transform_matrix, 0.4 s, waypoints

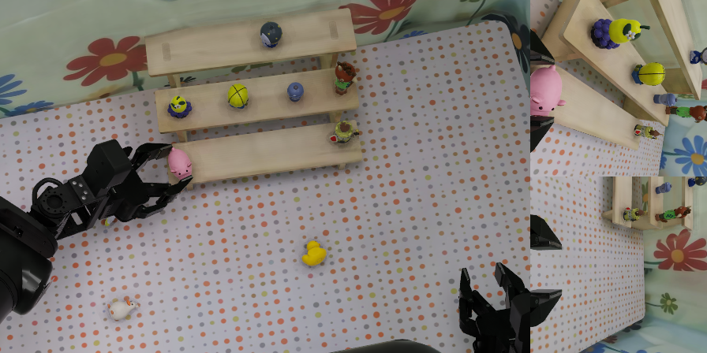R 230 -274 158, 82 -1 -58, -1 -100 1, 40. L 474 118 81, 34 -79 -51, -92 -40 1, 50. Camera 155 35 1196, 24 -4 -97, -17 -99 0
right matrix: 0.577 -0.008 0.817 0.230 0.002 -1.000 -0.011 -0.274 0.817 0.008 -0.577 0.158; gripper: 0.040
left matrix: 0.208 -0.917 0.339 0.474 -0.463 -0.398 -0.792 0.118 0.862 0.008 -0.507 0.081; gripper: 0.050

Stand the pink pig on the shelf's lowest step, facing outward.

right matrix: 0.567 -0.009 0.824 0.230 0.003 -1.000 -0.013 -0.274 0.824 0.010 -0.567 0.158
left matrix: 0.203 -0.916 0.345 0.473 -0.468 -0.400 -0.788 0.119 0.860 -0.002 -0.510 0.073; gripper: 0.069
